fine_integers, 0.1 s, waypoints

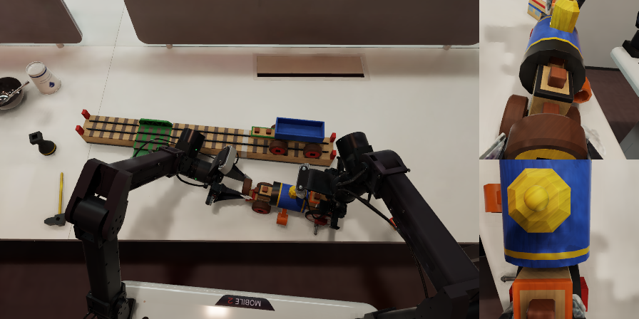R 290 -173 115, 5 27 -96, 99 -16 0, 31. L 322 22 74, -21 -95 -25, -96 14 25, 51. Camera 15 5 878, 43 4 -90, 8 -100 0
29034,-17318,11453,-22391,-19122,-3233,3103,32151,2224,7387,13726,-13045,7602,5139

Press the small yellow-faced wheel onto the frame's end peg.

29026,-17353,11451,-22392,-19117,-3162,0,32156,2153,7455,13667,-13087,7626,1067
